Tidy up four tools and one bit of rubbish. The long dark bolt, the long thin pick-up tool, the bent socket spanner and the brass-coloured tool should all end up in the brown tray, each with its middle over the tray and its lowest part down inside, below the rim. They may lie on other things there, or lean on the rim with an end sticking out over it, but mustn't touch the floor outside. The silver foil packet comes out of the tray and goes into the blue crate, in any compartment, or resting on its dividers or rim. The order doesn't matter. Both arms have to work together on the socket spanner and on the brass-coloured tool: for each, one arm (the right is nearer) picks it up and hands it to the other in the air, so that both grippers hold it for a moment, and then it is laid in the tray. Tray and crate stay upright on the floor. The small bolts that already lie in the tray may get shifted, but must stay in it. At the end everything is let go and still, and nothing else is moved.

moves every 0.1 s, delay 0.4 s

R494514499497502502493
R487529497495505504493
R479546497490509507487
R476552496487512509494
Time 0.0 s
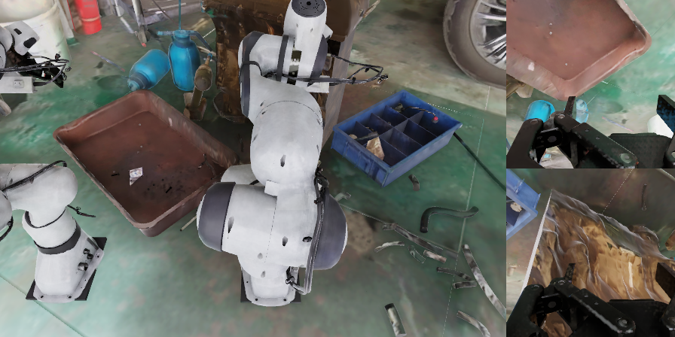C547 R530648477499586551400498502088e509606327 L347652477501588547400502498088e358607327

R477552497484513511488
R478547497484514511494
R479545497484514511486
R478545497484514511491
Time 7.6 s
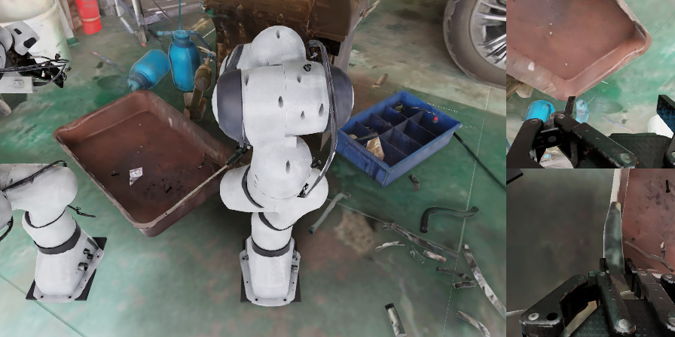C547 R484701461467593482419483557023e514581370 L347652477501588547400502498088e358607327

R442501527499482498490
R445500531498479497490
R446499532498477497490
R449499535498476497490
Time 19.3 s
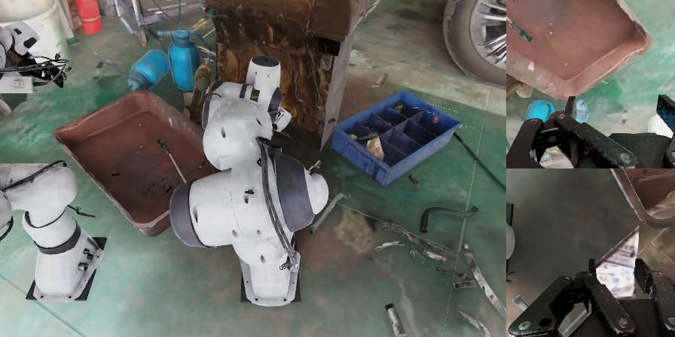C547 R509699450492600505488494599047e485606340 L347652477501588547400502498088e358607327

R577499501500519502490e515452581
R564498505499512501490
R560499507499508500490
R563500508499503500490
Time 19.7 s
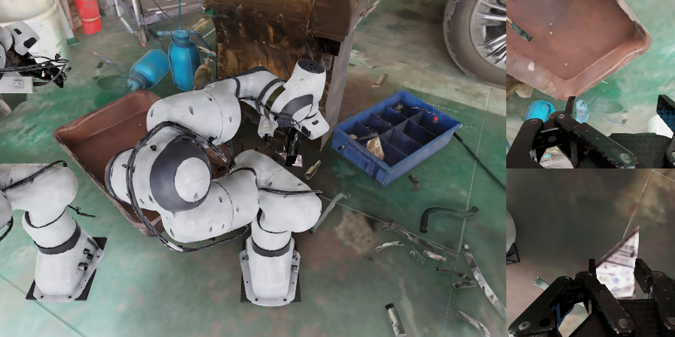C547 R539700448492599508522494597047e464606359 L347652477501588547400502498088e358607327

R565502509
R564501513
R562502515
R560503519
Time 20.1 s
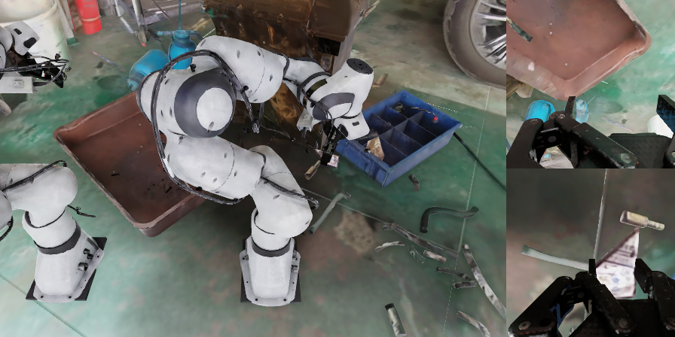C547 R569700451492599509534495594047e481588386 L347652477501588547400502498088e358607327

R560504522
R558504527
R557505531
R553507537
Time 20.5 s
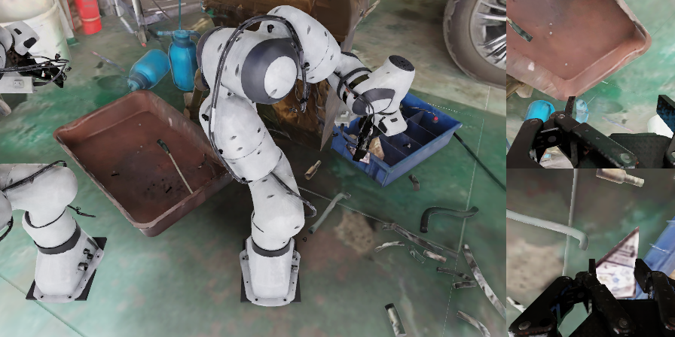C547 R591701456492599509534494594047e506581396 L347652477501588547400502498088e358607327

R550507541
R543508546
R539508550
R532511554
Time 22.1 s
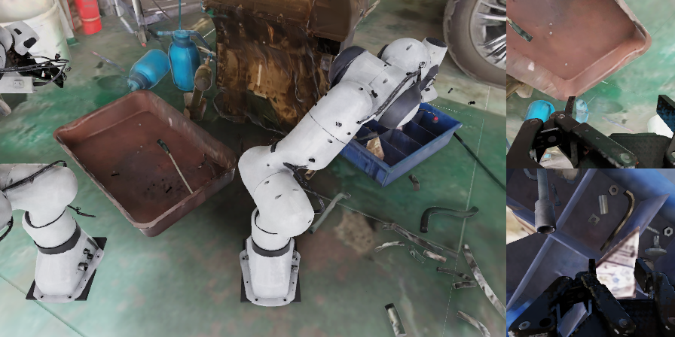C547 R635721517491599509534495594047e570614423 L347652477501588547400502498088e358607327

hold
hold
hold
hold
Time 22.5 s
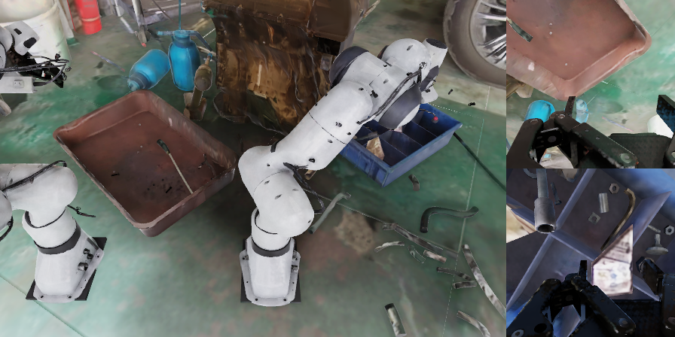C547 R635721517491599509534495594064e570614423 L347652477501588547400502498088e358606328

hold
R501484499 L512507509
R503467497 L523513518499499500500
R503445494 L540522529498498499500
R503437493500499501500 L546524533498497499500
R498448477501493500500 L551524532498497498500
R492461461502487500500 L550523529497497498500
R479490445503483500505 L551522526497497498500
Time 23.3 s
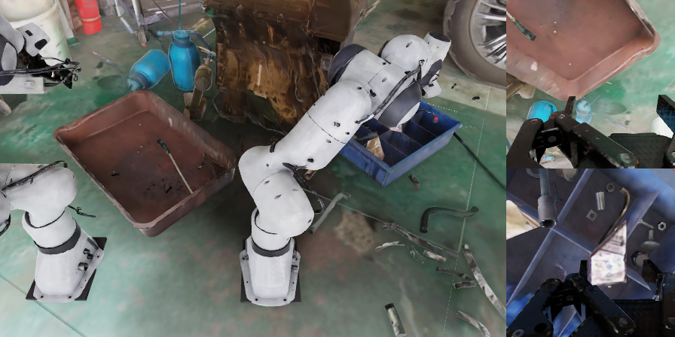C547 R636709516492599509535494594064e568610421 L355657483501589546400502497088e358601334

R470508443504482499505 L553522525497497499500
R462526447505480499508e457467475 L555523522497497498500
R460528451506478498500 L555523520497496498500
R456527457506477499508 L556523518497496498500
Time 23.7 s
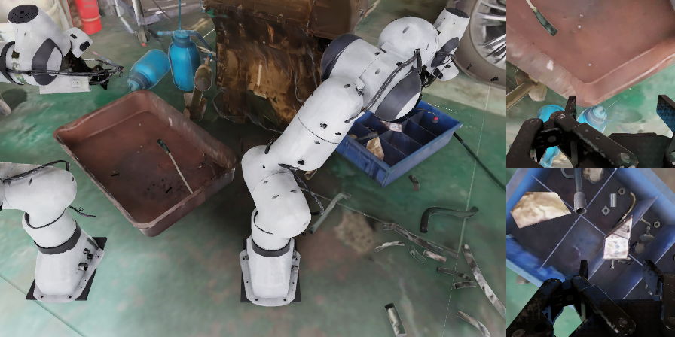C547 R634692502491599509518492598065e559598412 L376668495501591542400505492088e360589351

R454529458506476498505 L557522517497496499500
R450529464507476498508 L556522515497496499500
R448528468507476497500 L556522514497496498500
R443526476506477497507 L557523511497497498500
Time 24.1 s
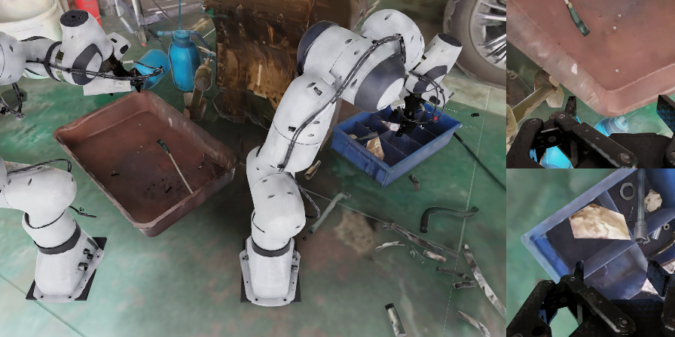C547 R618703481489599513485486598073e544587403 L400678503502592538401507487088e365582371

R443525481505478498500 L556522510497497499500
R441523490504479498506 L557523507497497499500
R441522495504480498500 L557523506497497499500
R441518505502482498500 L557524504498497499500
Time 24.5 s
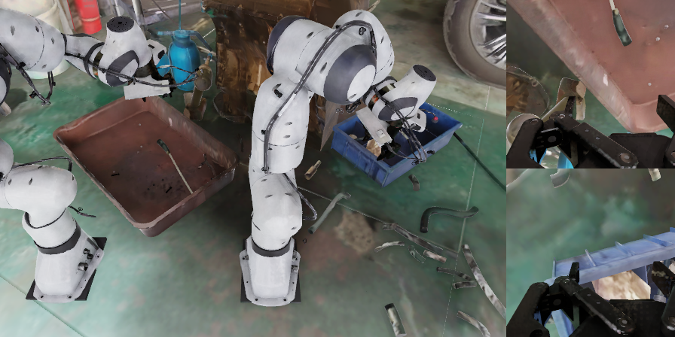C547 R596715468486598516451479584082e529582400 L424687508503594534402509482088e371581390

R442516511501485498500 L558524503498497500500
R455510517499489498500 L557526500
R467507515498493499500 L556527500
R487503508 L553531499
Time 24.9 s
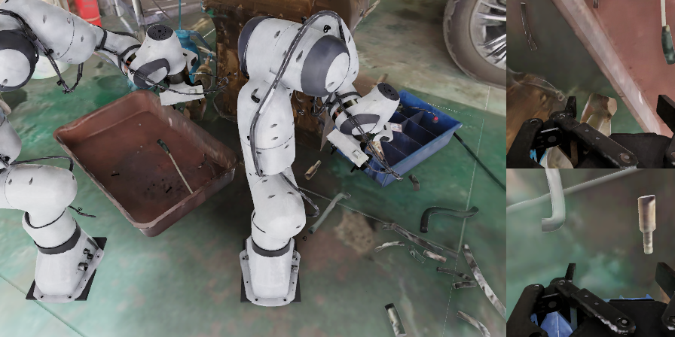C547 R571724465483597516427477564088e518581400 L447697509504595530403511478088e376584410

R497502503 L552533499
R502501498 L546538501
L540543504
L524539507
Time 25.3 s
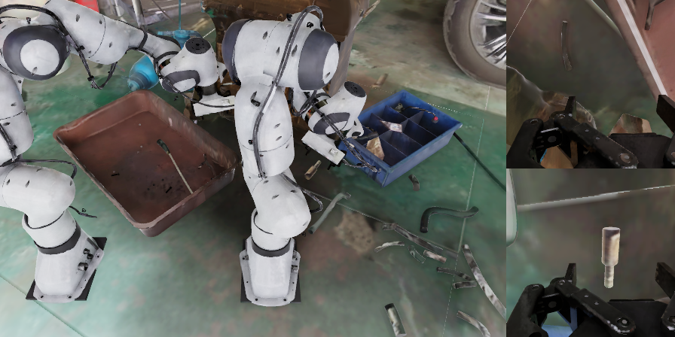C547 R557727471483598512419479555088e514581401 L471709508503596529403510476088e384594427

L512532509
L502513508
L501503503
L501498500
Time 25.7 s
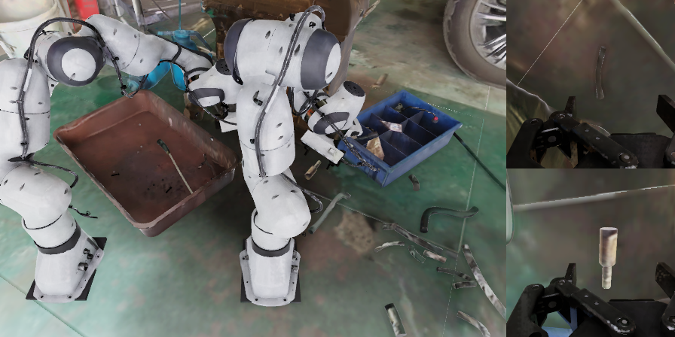C547 R557728471483598512420479556088e515581402 L487728508503596529403510476088e395606438

L500499500
hold
hold
R498511500500500500467 L500509503500500500460
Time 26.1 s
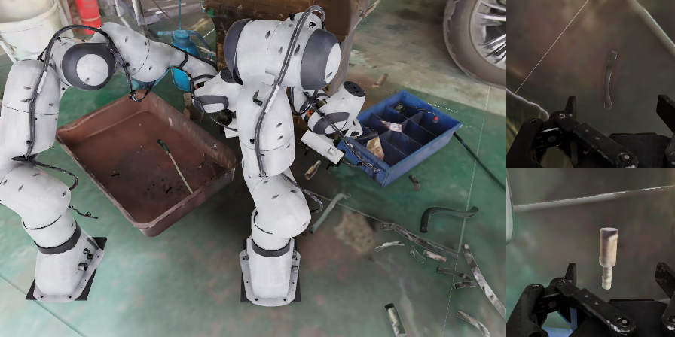C547 R557728471483598512420479556088e515581402 L488730509503596529403510476088e397609440

R495523499500500500467 L500518504500500500460
R495526501500500500469 L502526507500501499461
R498520502500501500479 L503527508500501499471
R499512504500500500488 L503519508501500500481
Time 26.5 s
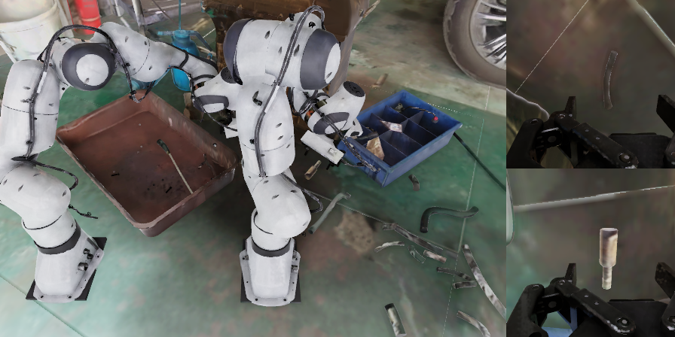C547 R557728471483598512420479556085e517581403 L487730510502596529403510476084e398610441

R498513503 L503513505501500500491
R498514503 L503509504
R499514503 L501510504
R500508503500501499460 L501508504500500500460
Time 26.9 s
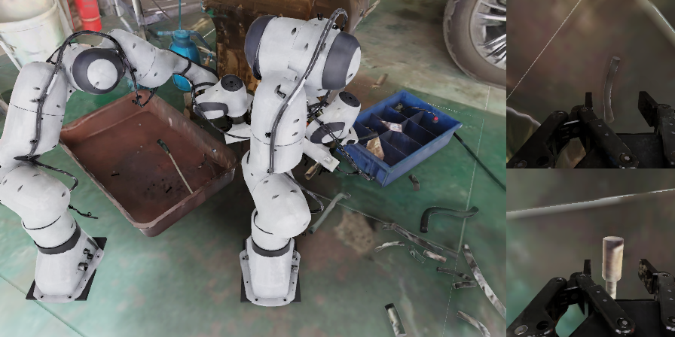C547 R555737471482598512420479556054e527583406 L487741512503596529403510476045e400615443

R500504503500501499460 L502504501500500500460
R500500502500500500460 L501499501500500500460
R500500500500500500460 L500500501500500500468
R501500500500500500467 L500500500500500500478
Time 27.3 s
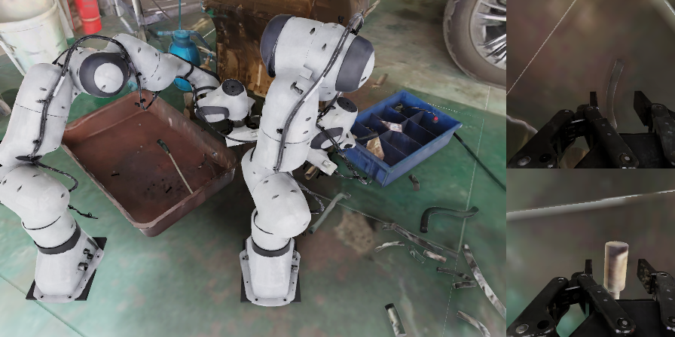C547 R554742471483598512420479556052e532584408 L488744513503596529403510477042e401618444

R500500501500500500477 L500500500500500500486
R500500501500500500483 L500500500500500500486
R500500501500500500483 L500500500500500500486
R500500501500500500483 L500487500
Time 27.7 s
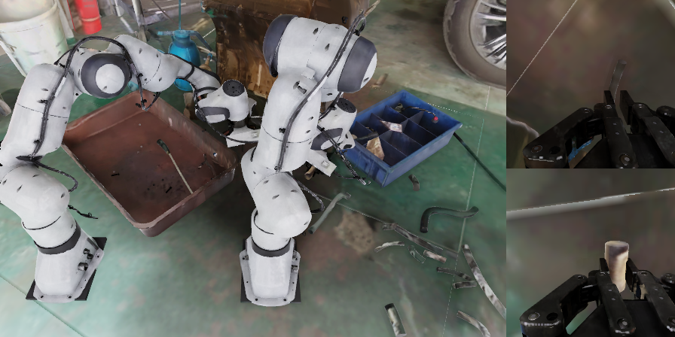C547 R554742472483598512420479556018e533585409 L488744514503596529403510476014e401618445

L500473500
L499449499
L498438498
L497434497
L496436497
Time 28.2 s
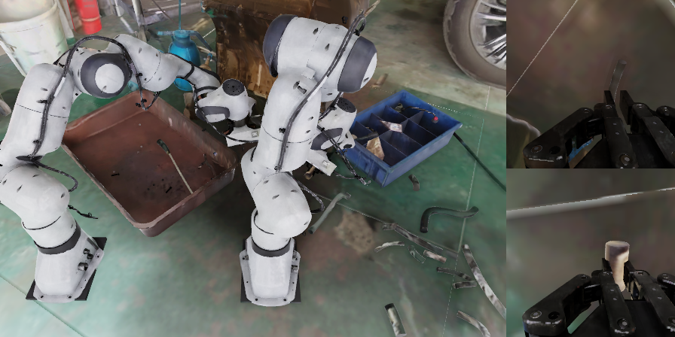C547 R554742472483598512420479556018e533585409 L489737514503595530403511477014e399614442

R500488500 L490438494
R500476500 L484438493499499500490
R486464499 L473444488499498500490
R471461499 L466448485499498500490
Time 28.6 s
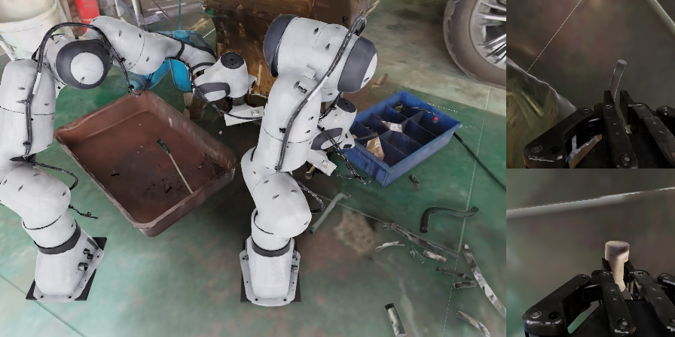C547 R554742472483598512420479556018e531584408 L488713514503595530403511476014e394603435

R452469498 L455459481499498500490
R445476497 L449466479500498500490
R440481497502497504490 L443482476500498500490
R442480498503495508490 L441491475
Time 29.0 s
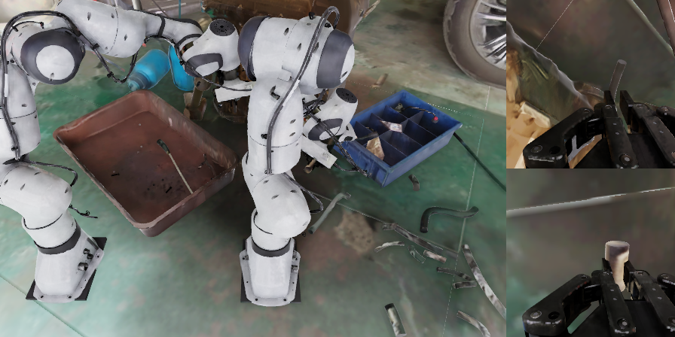C547 R547729472483598512420479556018e511582400 L476687509502596529404510473014e384590419

R443478500504492512490 L440504476500498499490
R443479500505490513490 L441510477
R442479499506489515490 L444521477500498499490
R442480499506489516490 L446527478
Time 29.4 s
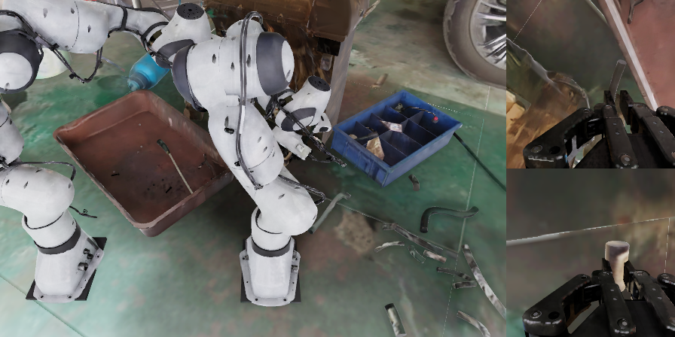C547 R522720471475596512418472551018e491583386 L453679500501596529405510470014e375582398

R442480499506488517490 L450535481501499500490
R441480500507487517490 L454540482
R441480500507488517490 L460546484501499499490
R441481500506488517490 L463549487
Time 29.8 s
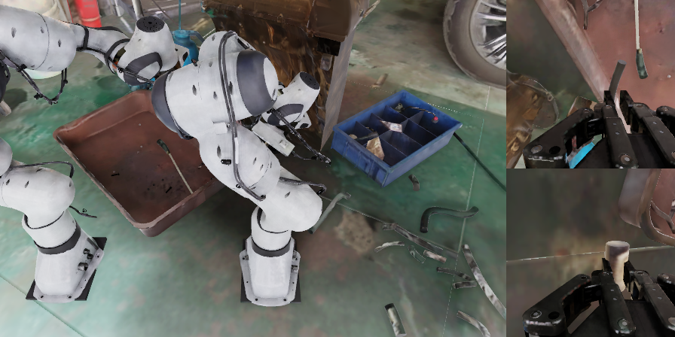C547 R501713470456589512419455537018e487585376 L432687492500596529406510468014e370580383

R441482500506488517490 L470554490
R441482502506489516490 L476558493
R441486501505491513490 L484561496
R441488500504492511490e515495513 L490561498
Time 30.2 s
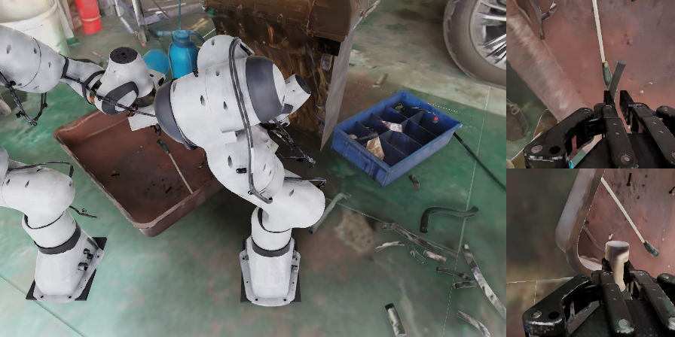C547 R476705469434575508427434518018e490585373 L414705484500596529407511466014e368580382

R455497501503494508490e514495518 L496552500e474516589
R470504502502497506490 L498551500e466521589
R488504502502499503490 L497549498e467522580
R495500502 L494544500e470523570
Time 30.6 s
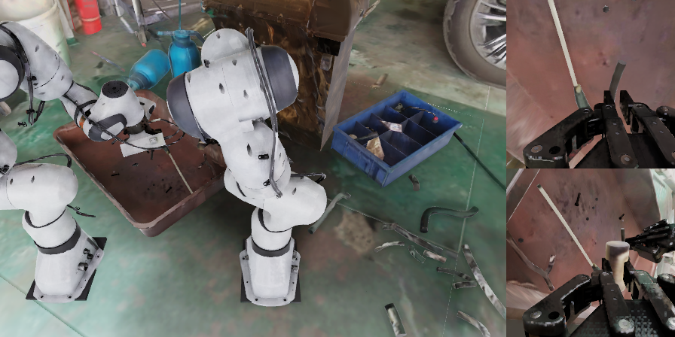C547 R452699468420560501440420503018e495583377 L406726481500596529406510466014e371581397

R499497501 L494532503502500498518e478519551
R498498500 L496520504502500499518e486513532
L500507504501500499518
L501497502500500500509
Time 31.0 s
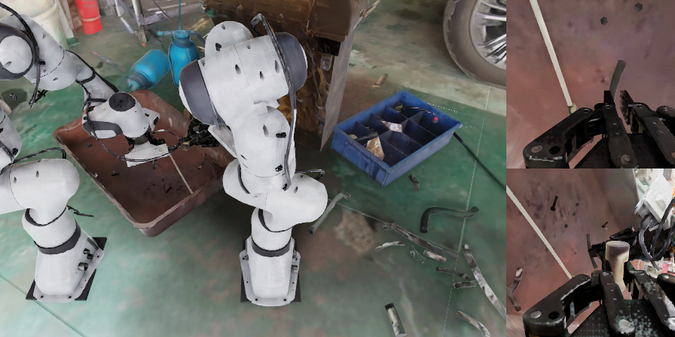C547 R445701469417556500444417500018e498581383 L406739480499596528406509466014e365585415

L500483494
L499471489
L510454491500502497500
L522451493499504494500
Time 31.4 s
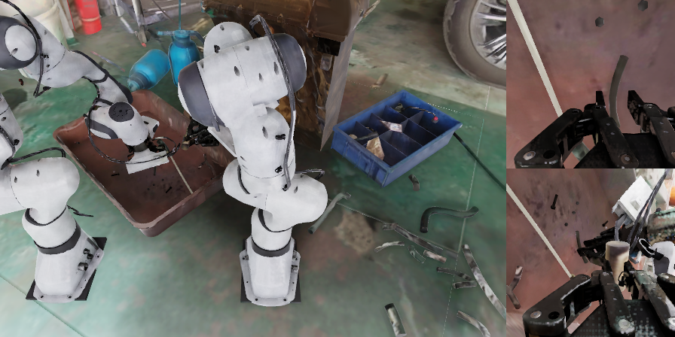C547 R444700469417556500444417500018e498581382 L406741481500596529406511466032e364586418

L533453498496509485506e494490441
L539444502496514477506e468492452
L543438500495518469511e447493461
L550436495493522462507e429497473
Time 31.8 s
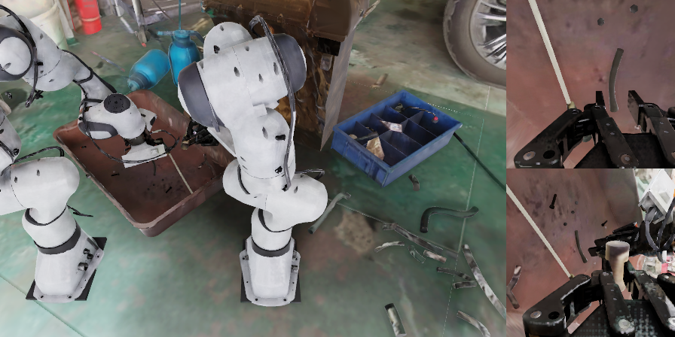C547 R444700469417556500444417500018e498581382 L408731478501596529406511467032e368582406

L558436489489526455512e417502488
L565440482485529450507e411507501
L572444474481533445511e411512514
L578450469478536443507e421515528
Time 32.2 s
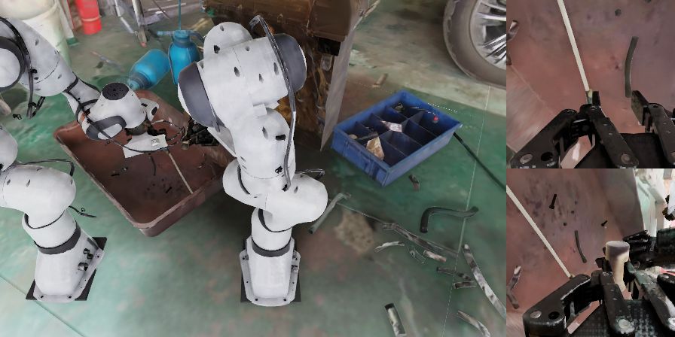C547 R444700469417556500444417500018e498581382 L412721484508595531405517473045e365580397

L579460466478535446507e441515535
L577466466479532451500e464513537
L566473472485525459500e485508530
L555474480491518467500e493505522
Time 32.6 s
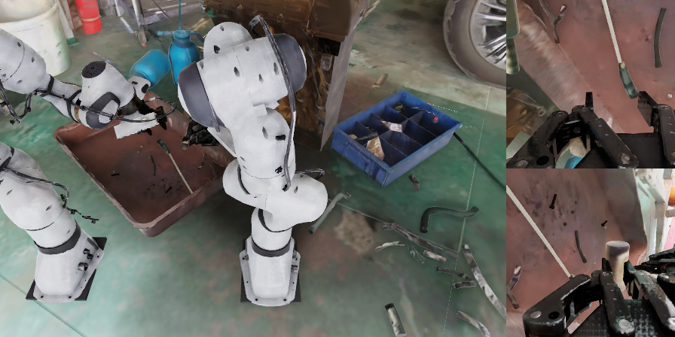C547 R444700469417556500444417500018e498581382 L419702489532590530408537487058e350581392

L537479489496511477500e495503514
L514491498500503491500
hold
hold
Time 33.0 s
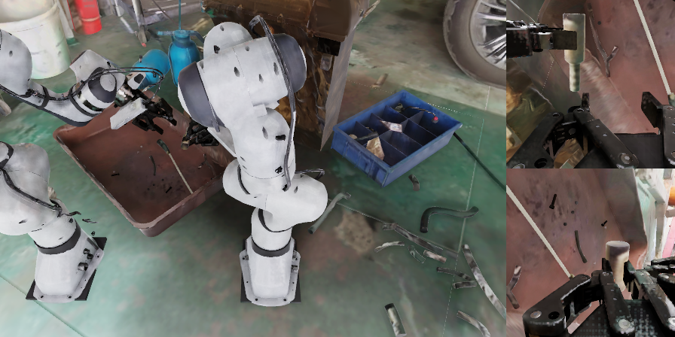C547 R444700469417556500444417500018e498581382 L435696481566575502425566498060e339583398

hold
hold
hold
hold
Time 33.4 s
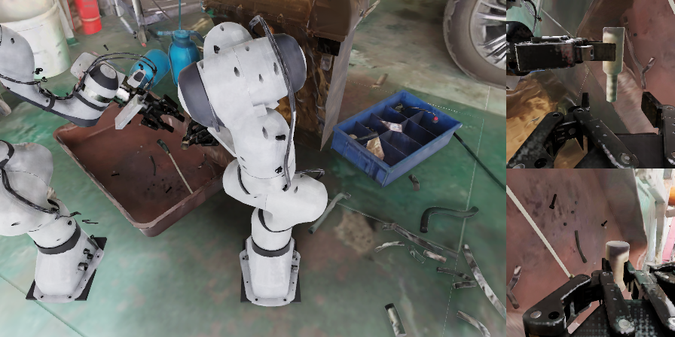C547 R444700469417556500444417500018e498581382 L439694481572570500430572500060e338584400

hold
L510512499
L520525497
L523528500
L519518504
L509505505500500498460
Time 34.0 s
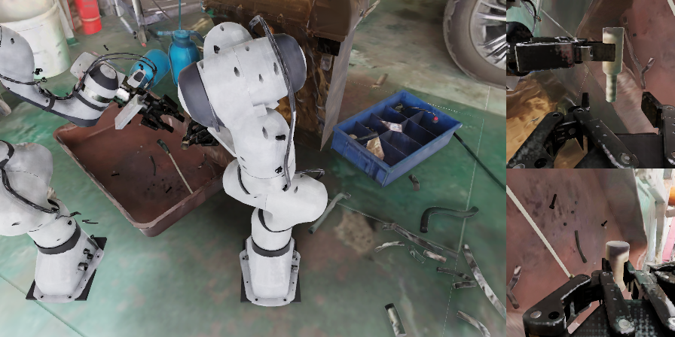C547 R444700469417556500444417500018e498581382 L439695480572569500431572500060e341584402

L502503502500500498460
L500500501500500499460
L501500500500500500460
L501500500500500500463
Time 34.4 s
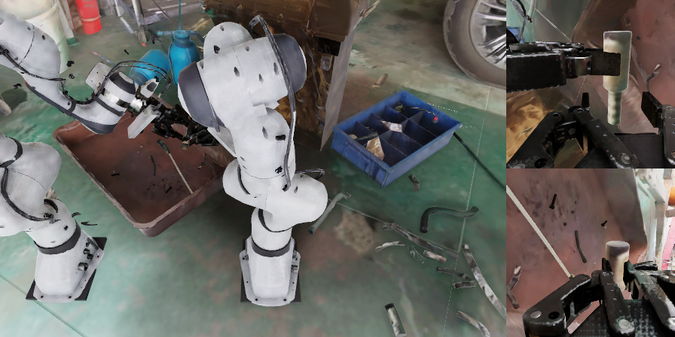C547 R444700469417556500444417500018e498581382 L447703480572570500430572500057e350583407

L501500500500500500471
L501500500500500500471
R500500500500500500524 L501500500500500500471
R501500500500500500524
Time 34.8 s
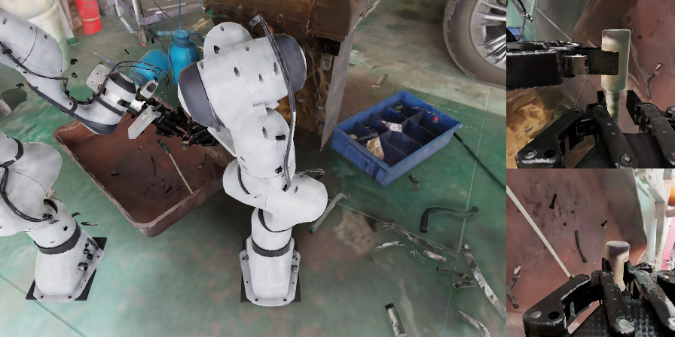C547 R444700469417556500444417500018e498581382 L447703480572569500431572500029e351583407

R513491500500500500530
R527483500500500500522
R547481494497502497518 L488508495501502503490
R556487489496504495509 L476516489502504507490
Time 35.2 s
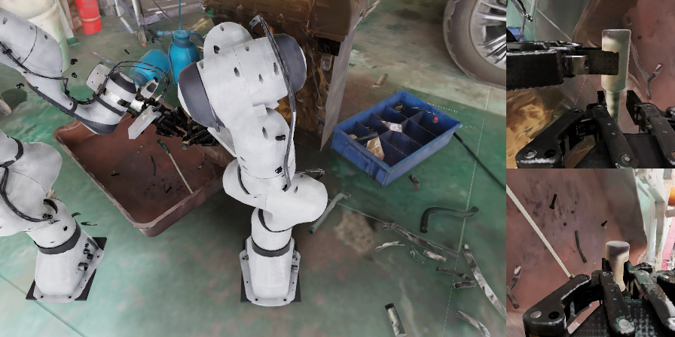C547 R444700469417556500444417500026e498582380 L447703480572569500431572500029e351583408

R561495485495506492511 L459525483503508513490
R561499484494506492506 L452526483505511516490
R561504483494507490511 L449526486505512519490
R561505483493508490505 L452524490505512520490
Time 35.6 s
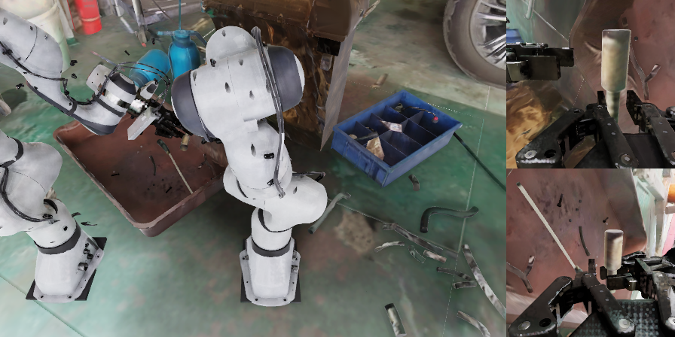C547 R461694468419559502441419503052e495583373 L442707478568573499427568503029e351583406

R560509481493508489510 L454523495505513521490
R559509481493508488505 L453524498505513521490
R560511482492510488510 L451524502506512520490
R559512481492510487506e493501506 L450524505506512520490
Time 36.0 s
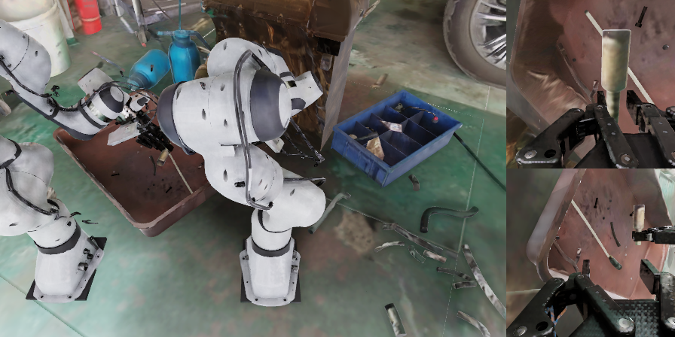C547 R489695461430571506431430519064e488587366 L420719472543590495413543524029e351582402

R559514481492509488510e497498511 L451528509506511519490
R559515481492510488505 L454530513505510517490
R559517481492510488510 L470529511504507511490
R559517482493509487506 L486526506502504506490
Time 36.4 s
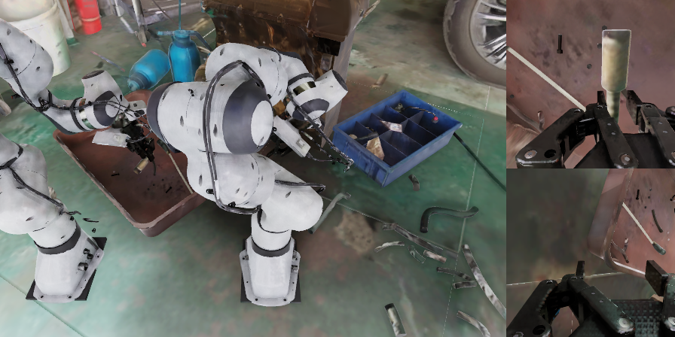C547 R511699455443582507424444534075e484588367 L402729473518598496410518540029e359581403

R557519482493509488507 L499518502
R557520482492509489500 L501514501
R557524481493508490500 L501506501500500499518
R556525482493507490500 L499502500500500500518
